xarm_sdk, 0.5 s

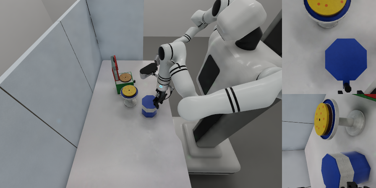R 273 -106 115, 44 76 -47, -24 -40 -88, 0. L 277 25 154, 1 0 -100, -72 -69 0, 31. Camera 375 431 730, 0 -64 -77, -100 -1 0
right.set_servo_cartesian([272.7, -106.0, 115.3, -118.0, 0.4, -30.2])
right.set_gripper_position(0)
left.set_servo_cartesian([277.5, 25.3, 154.1, -179.8, -0.4, -46.1])
left.set_gripper_position(426)

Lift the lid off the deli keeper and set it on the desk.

right.set_servo_cartesian([272.9, -106.3, 115.5, -117.9, 0.3, -30.3])
left.set_servo_cartesian([275.3, 26.3, 153.0, -179.9, -0.2, -46.0])
left.set_gripper_position(409)
